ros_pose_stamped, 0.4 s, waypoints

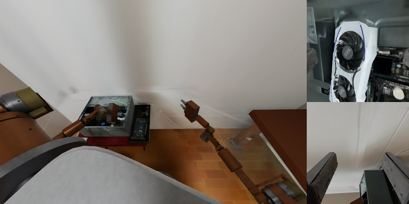R 705 40 277, 64 76 -10, -4 -10 -99, 44. L 484 549 124, 41 -6 -91, -86 -35 -37, 84. Base. Head 23 49. Camera 114 22 919, 60 28 -75, 38 -92 -4
right_pose: {position: {x: 0.7046, y: 0.0404, z: 0.2771}, orientation: {x: -0.701, y: 0.242, z: -0.242, w: 0.626}}
right_gripper: {position: 0.0443}
left_pose: {position: {x: 0.4842, y: 0.5489, z: 0.1239}, orientation: {x: -0.801, y: 0.560, z: -0.189, w: 0.096}}
left_gripper: {position: 0.0840}
base: {forward: 0.0000, left: 0.0000, turn_left: 0.000}
head: {pan: 0.398, tilt: 0.852}

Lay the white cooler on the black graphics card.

right_pose: {position: {x: 0.7046, y: 0.0402, z: 0.2770}, orientation: {x: -0.701, y: 0.241, z: -0.242, w: 0.626}}
right_gripper: {position: 0.0440}
left_pose: {position: {x: 0.5271, y: 0.5371, z: 0.0634}, orientation: {x: -0.801, y: 0.557, z: -0.190, w: 0.107}}
head: {pan: 0.398, tilt: 0.851}
